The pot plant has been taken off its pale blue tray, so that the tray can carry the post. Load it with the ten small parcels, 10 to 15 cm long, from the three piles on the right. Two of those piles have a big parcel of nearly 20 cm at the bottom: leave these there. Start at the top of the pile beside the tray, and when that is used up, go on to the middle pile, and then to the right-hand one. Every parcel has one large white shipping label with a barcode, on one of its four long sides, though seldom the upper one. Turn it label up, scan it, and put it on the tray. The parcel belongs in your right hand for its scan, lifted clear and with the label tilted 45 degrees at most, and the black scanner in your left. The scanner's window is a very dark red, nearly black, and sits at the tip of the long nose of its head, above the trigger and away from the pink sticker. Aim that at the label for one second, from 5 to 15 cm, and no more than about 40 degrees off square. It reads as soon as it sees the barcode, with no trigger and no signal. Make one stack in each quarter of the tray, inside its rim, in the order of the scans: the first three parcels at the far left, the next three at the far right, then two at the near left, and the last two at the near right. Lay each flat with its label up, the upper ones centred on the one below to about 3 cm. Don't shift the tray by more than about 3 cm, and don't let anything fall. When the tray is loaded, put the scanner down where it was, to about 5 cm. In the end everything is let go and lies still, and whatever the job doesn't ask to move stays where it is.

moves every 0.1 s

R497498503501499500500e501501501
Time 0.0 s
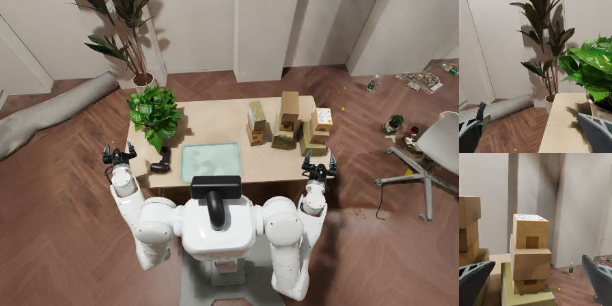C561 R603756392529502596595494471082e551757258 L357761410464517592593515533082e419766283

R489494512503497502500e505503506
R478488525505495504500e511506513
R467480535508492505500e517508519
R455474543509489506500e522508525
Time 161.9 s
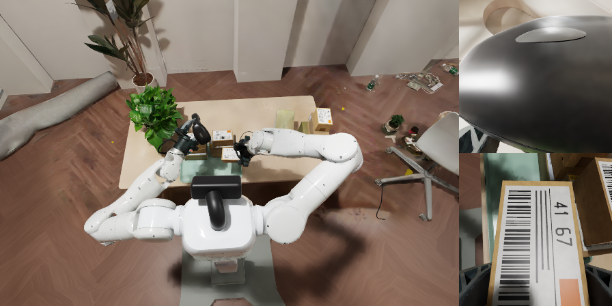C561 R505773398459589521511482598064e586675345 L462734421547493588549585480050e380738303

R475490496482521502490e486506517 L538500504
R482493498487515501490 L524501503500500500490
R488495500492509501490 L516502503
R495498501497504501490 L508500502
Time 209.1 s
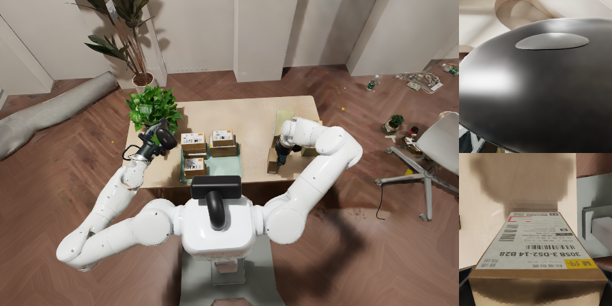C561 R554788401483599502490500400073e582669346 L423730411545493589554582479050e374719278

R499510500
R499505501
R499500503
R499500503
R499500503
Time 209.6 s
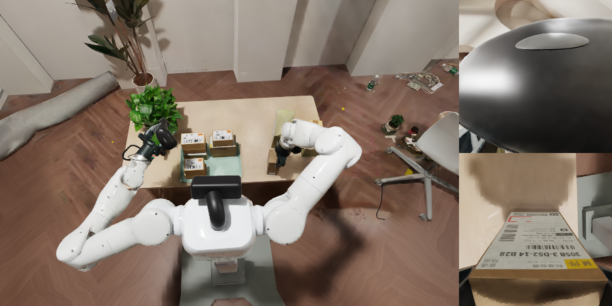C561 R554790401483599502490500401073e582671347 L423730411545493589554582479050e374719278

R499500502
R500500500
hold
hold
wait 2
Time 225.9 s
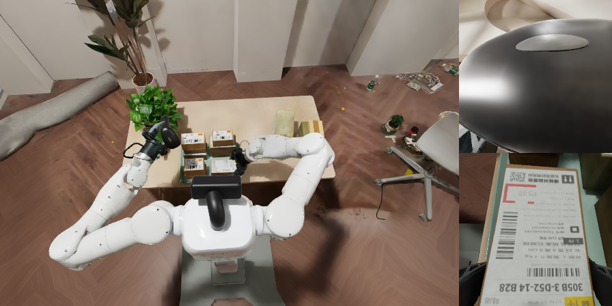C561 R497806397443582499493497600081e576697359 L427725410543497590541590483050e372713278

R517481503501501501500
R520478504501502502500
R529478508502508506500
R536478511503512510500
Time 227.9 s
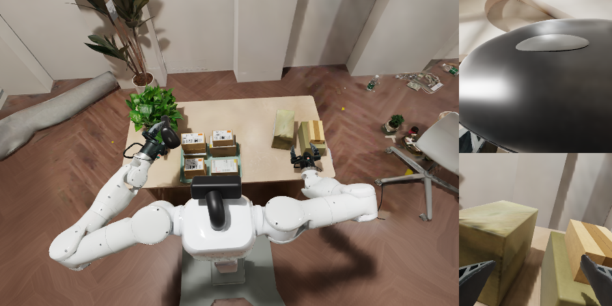C561 R594786419499517598599483504081e607707315 L427725410543497590541590483050e372713278

R554493487500512513500
R547491489501508511500
R535491492502506508500
R524493495501503505500
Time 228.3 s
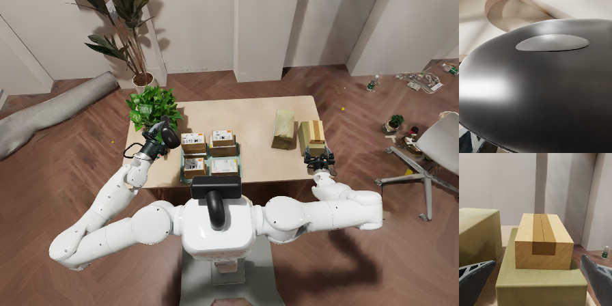C561 R610783415506518598600498494081e608706309 L427725410543497590541590483050e372713278

R511496497501501503500
R507497499
hold
hold
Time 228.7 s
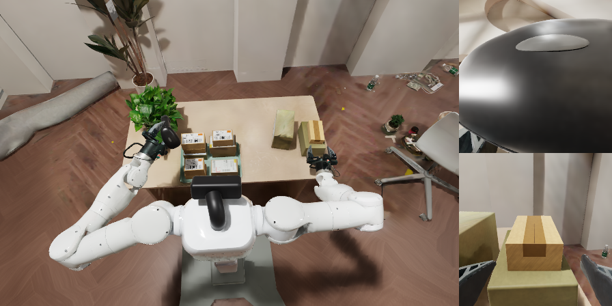C561 R612783415507517598600500493081e608705308 L427725410543497590541590483050e372713278

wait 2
R500500504
R500501508
R499503517
R499504523
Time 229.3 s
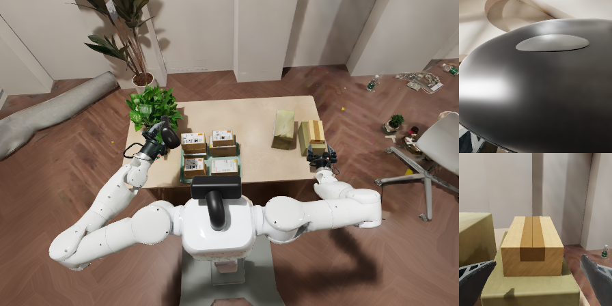C561 R613783419507517598600500492081e608706311 L427725410543497590541590483050e372713278

R498504523
R499504520
R499504518
R499503519
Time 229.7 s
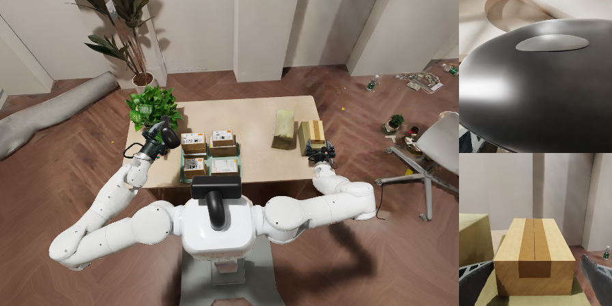C561 R613785426507517598600500493081e606708318 L427725410543497590541590483050e372713278

R500504522
R501504524
R499504519e495511510
R499502513e497510505
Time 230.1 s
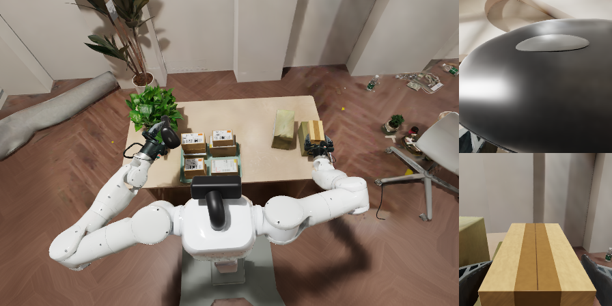C561 R613785436507516598600500493081e604712324 L427725410543497590541590483050e372713278

R500503504500500500460
R500503501500500500460
R499501500500500500460
R499501500500500500460
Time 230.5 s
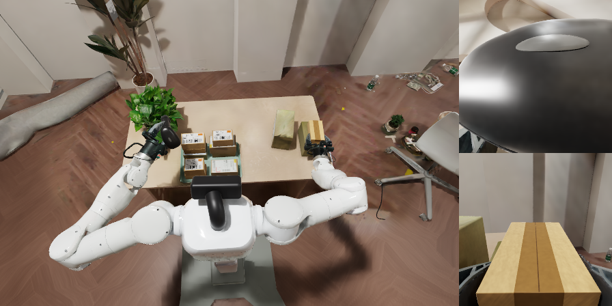C561 R613786436507516598600500493072e603713324 L427725410543497590541590483050e372713278

R499501500500500500460
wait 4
R499496500
R498493500
R489483502500502499490
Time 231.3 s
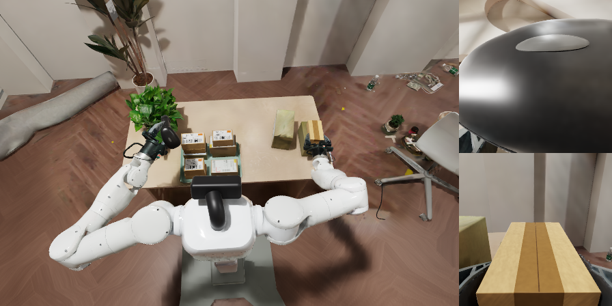C561 R612786436507517598600500493072e604712324 L427725410543497590541590483050e372713278

R482475504501504498490
R464468508502505497490
R454468509502506495490
R442469509500504493490
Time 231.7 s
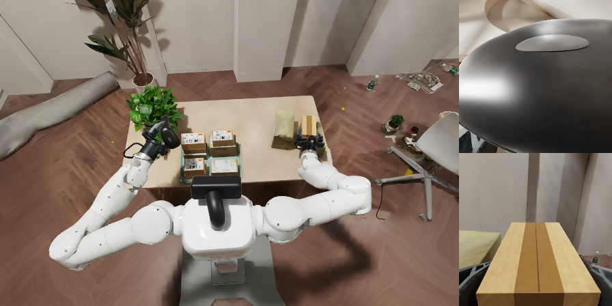C561 R598775438518516597598491484072e604708323 L427725410543497590541590483050e372713278

R438473509498502491490
R434477508496498488490
R434481506493495485490e492501518
R435487503490489482490e493500514
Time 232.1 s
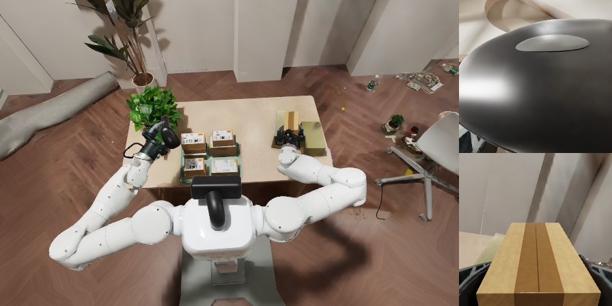C561 R573769439518522596594469489072e602707330 L427725410543497590541590483050e372713278

R438495499487486480490
R448502495484483477490
R453503494484480476490
R465507489482479477490
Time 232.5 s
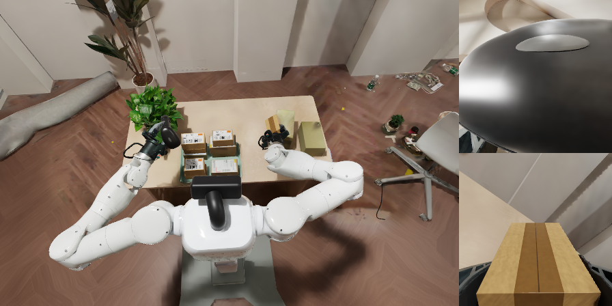C561 R553772435505542591577440524072e599704335 L427725410543497590541590483050e372713278

R470510487480478477490
R480510485479479477490
R484511483478479478490
R491511480475481480490e492477512
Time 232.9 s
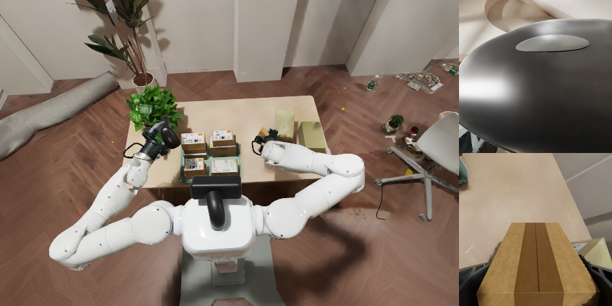C561 R545780428498567574545435561072e598697337 L427725410543497590541590483050e372713278

R497510478473484481490e485472518
R504507476472489483490
R508506474471492484490
R513502473471499489490
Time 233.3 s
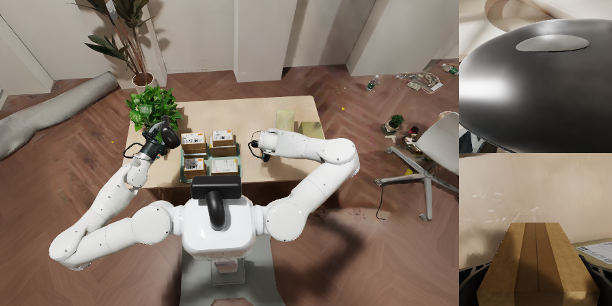C561 R546787412508595531517468593072e588684347 L427725410543497590541590483050e372713278

R517501472470505491490
R517504477476508495490e469479520
R515507483482509497490e474488516
R512511490490506497490
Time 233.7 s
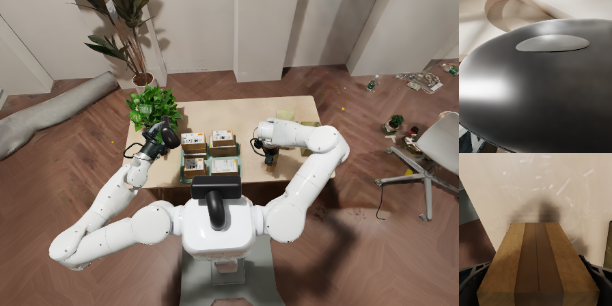C561 R552790402516599498526498597072e578678354 L427725410543497590541590483050e372713278

R506514497496503499490
R502513497
R501508499e493498504
R500503500e493495503
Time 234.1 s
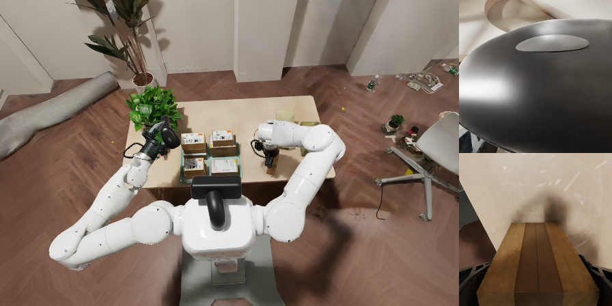C561 R553795401516599495528501596072e576679356 L427725410543497590541590483050e372713278

R502498502
R501498502
R500498502
R500498502
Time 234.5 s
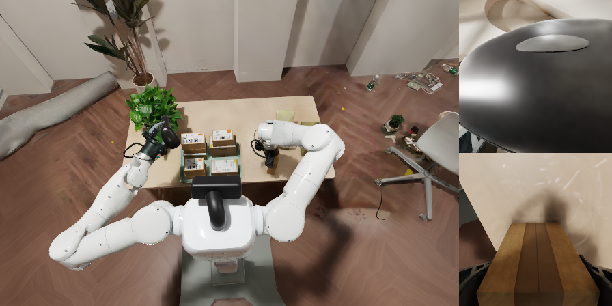C561 R553794401517598495528500596072e575679356 L427725410543497590541590483050e372713278

R500499502
hold
hold
hold
R500500500500500500514
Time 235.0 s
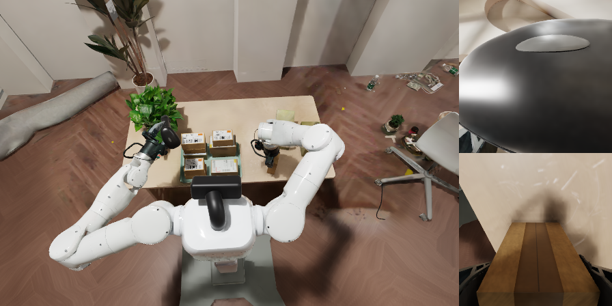C561 R553794401516599495528500596072e575679356 L427725410543497590541590483050e372713278

R500500500500500500511
R500500500500500500509
hold
hold
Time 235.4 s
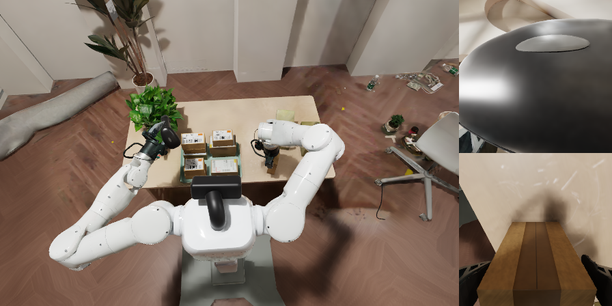C561 R553794401516599495528500596081e575678356 L427725410543497590541590483050e372713278

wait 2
R499496500
R499492500
R497483500500499500500
R496476500
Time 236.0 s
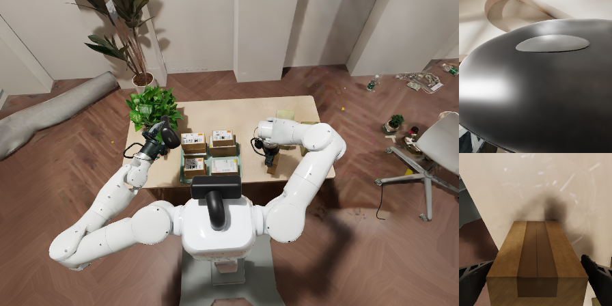C561 R552790401516599495527500596081e575675355 L427725410543497590541590483050e372713278

R497472501502491499500e493473492
R499473501503483499500e493469489
R503477500505472499500
R504483499506464501500
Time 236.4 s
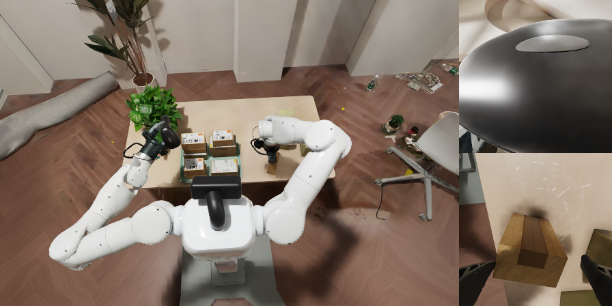C561 R552781403516598506495494600081e574665349 L427725410543497590541590483050e372713278

R506489496508461502500
R507491498510460504500
R507495497511461506500
R507497498512462507500
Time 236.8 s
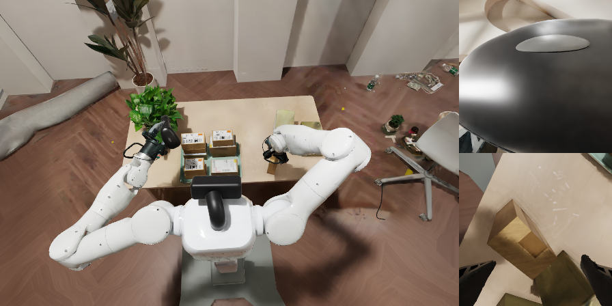C561 R554778403500596527440478577081e583660338 L427725410543497590541590483050e372713278

R508500497512464507500
R509501498513465507500
R508503499513466507500e527518473
R510505500514469506500e525522479
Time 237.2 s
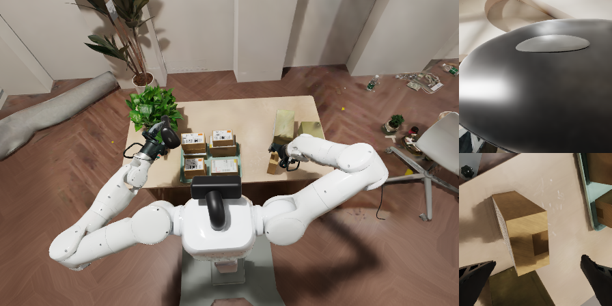C561 R556778403476590537414462535081e593663327 L427725410543497590541590483050e372713278

R510506500515470506500
R510508498515469505500
R512509498517469504500
R513511496519468503500
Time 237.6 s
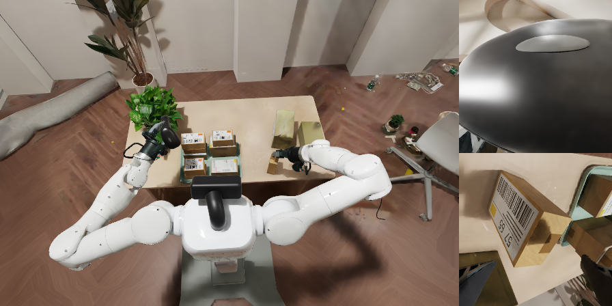C561 R559779403447575539415454473081e600674324 L427725410543497590541590483050e372713278

R513512494521467502500
R512512494522467501500
R513513491523468499500
R513513490524468497500
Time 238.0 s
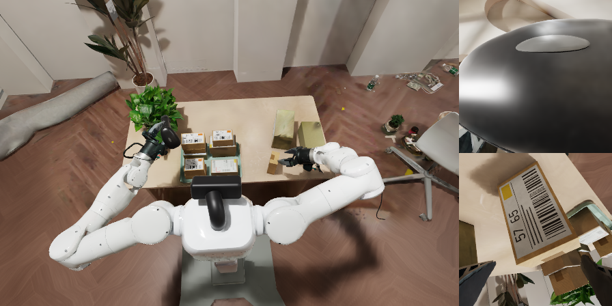C561 R563781401428561532443474422081e601685328 L427725410543497590541590483050e372713278

R512511489521472496500
R510510490519476496500
R506507493514483497500
R504506494508490497500
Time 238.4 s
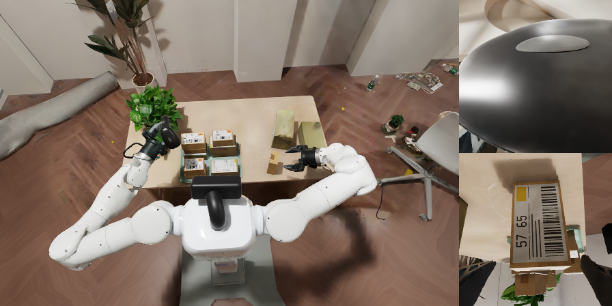C561 R566783398422557524470498405081e600690333 L427725410543497590541590483050e372713278

R502503496504495499500
hold
hold
hold
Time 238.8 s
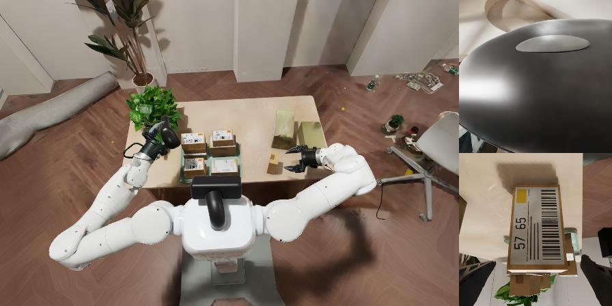C561 R566784398421557523472500404081e600691333 L427725410543497590541590483050e372713278

hold
R496503501
R493505502
R488508503
R484510503499499500500
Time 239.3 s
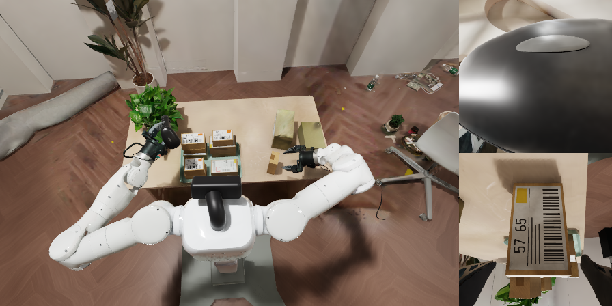C561 R563786399421557523472500404081e599692335 L427725410543497590541590483050e372713278

R485510502
R487509503
R487510503
R485511503
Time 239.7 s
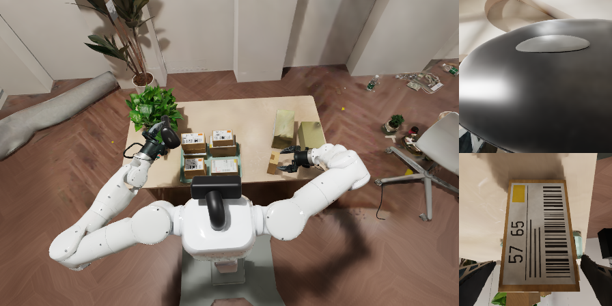C561 R558790400421558522473500404081e596693339 L427725410543497590541590483050e372713278

R483513503e496508506
R481514504e496509507
R485511502
R490509500
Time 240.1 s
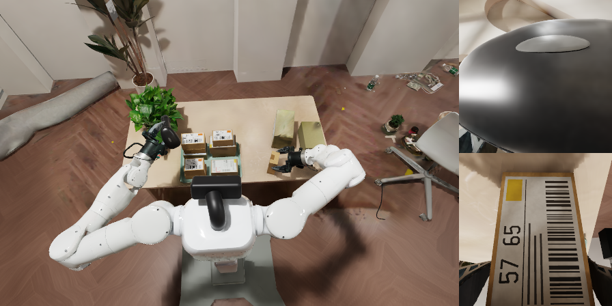C561 R552793402421557522473500404081e595695341 L427725410543497590541590483050e372713278

R495505500500500500460
R498502500500500500460
R500501500500500500460
R500500500500500500460
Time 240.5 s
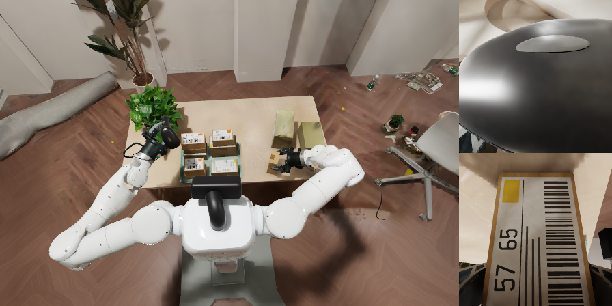C561 R551795402421557522473500404072e594696342 L427725410543497590541590483050e372713278

R500501500500500500460
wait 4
R500497499
R499494500499501500490
R496486501495505502490
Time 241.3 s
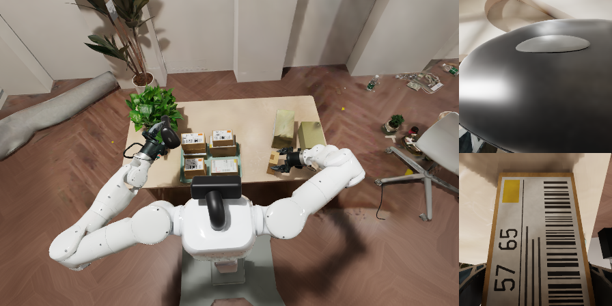C561 R550793402421558522471497404072e595695341 L427725410543497590541590483050e372713278

R492481502491509504490
R485478502485516506490
R480478502480521507490
R477479501478523508490
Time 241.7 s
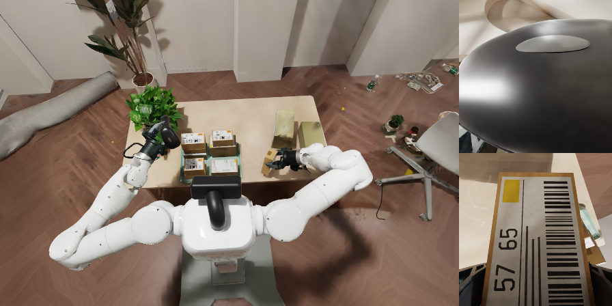C561 R544787402423558527449471419072e598689336 L427725410543497590541590483050e372713278

R476480502476524508490
R475483501475524507490
R475484500474525506490
R476486499474525506490
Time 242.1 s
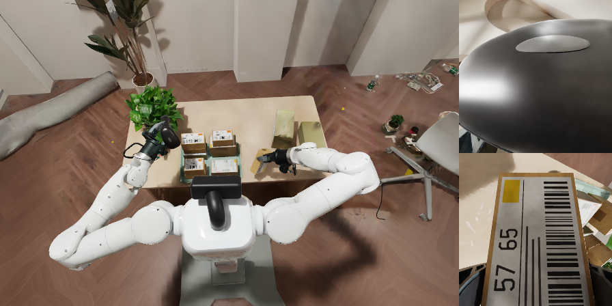C561 R535782402430564531429441461072e599684332 L427725410543497590541590483050e372713278

R476487499475524506490
R476489499475524506490
R475490498475524506490
R476491497475525506490e497495502 L504501501
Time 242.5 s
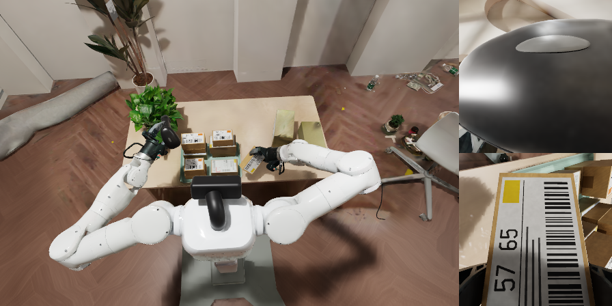C561 R528780401435570531429430509072e599681331 L427725410543497590541590483050e372713278

R476492497476526506490e496495505 L508502502
R476492497477526506490 L519502504
R476493496477526505490 L527504505
R476492497478527504490 L539506507499502499490
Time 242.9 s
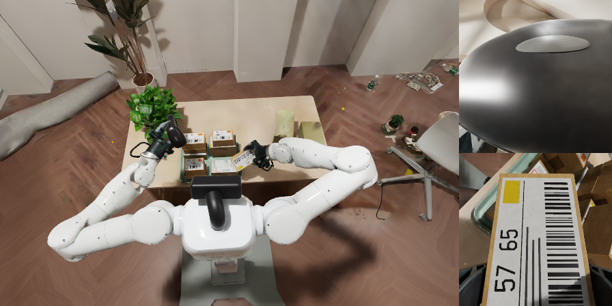C561 R518777400443577530453440565072e596678335 L435726412543497590542589484050e370708289

R476493496478528504490 L546509509
R476494494478528503490 L552510509499502499490
R476494494478527502490 L555512509499502499490
R475492494478527502490 L554513508499503499490
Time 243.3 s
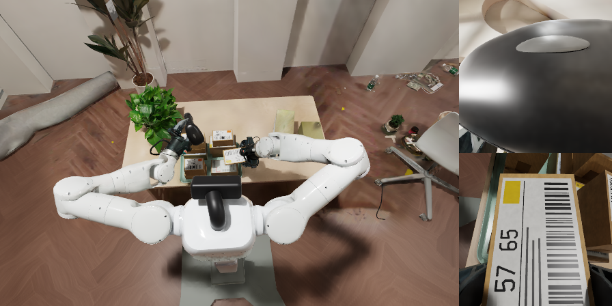C561 R510774398453584526491467594072e590675341 L455730417543496590544588482050e372693319

R476492494478528501490e485502519 L551511509
R478491497480525500490 L542508509
R479491497482521501490 L535505507501501499490e529494543
R485493500487514501490 L522502506e523492530
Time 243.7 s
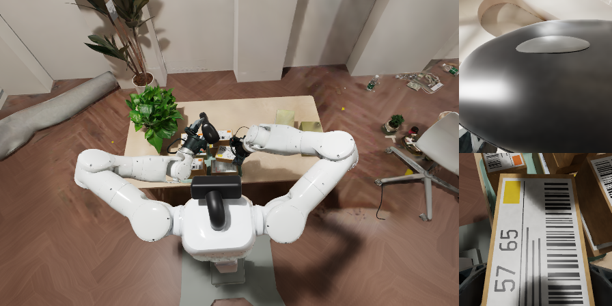C561 R502771396460590515526495597072e585676347 L470733420544496590545587482050e382689340

R490496501492509500490 L515502503
R496498501497505500490 L505501502
L502500502
L500498502
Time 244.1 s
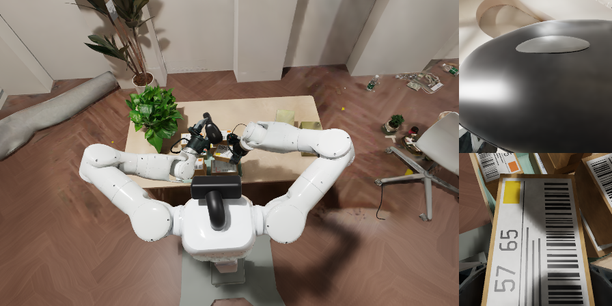C561 R500771396461591513531500595072e583676349 L473734421545496589545588481050e385688343

L499498501
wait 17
R499505500500497501490 L492500498
R497510500500494502490 L483499497
R496522500500489505490 L464501492
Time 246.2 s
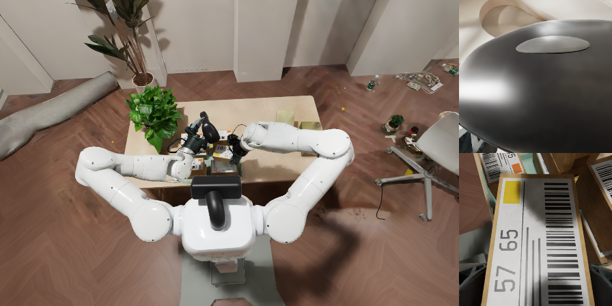C561 R498773397456589512525499597072e582678350 L468732420545495589545588483050e381689336

R493531501500484507490 L449500488
R494540500499483507490 L434501486
R493544500500482507490 L429501484
R496541498500486505490 L431500485498498499490
